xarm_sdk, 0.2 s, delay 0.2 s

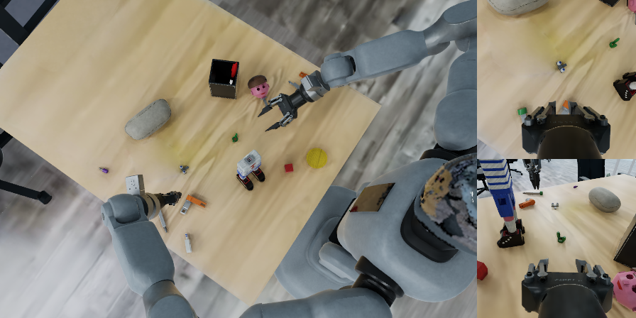R 437 -136 49, 40 70 -59, 87 -50 0, 53. L 531 223 67, -6 -40 -92, -73 -61 32, 24. Camera 251 250 1356, 14 -18 -97, -82 -57 -1
right.set_servo_cartesian([437.3, -135.9, 48.8, 180.0, -53.9, 59.9])
right.set_gripper_position(446)
left.set_servo_cartesian([530.8, 223.2, 66.6, 161.0, -14.6, -45.2])
left.set_gripper_position(204)

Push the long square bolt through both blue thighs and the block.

right.set_servo_cartesian([437.1, -135.9, 49.0, 180.1, -53.9, 59.9])
right.set_gripper_position(452)
left.set_servo_cartesian([544.5, 283.2, 69.0, 161.9, -7.6, -39.2])
left.set_gripper_position(206)
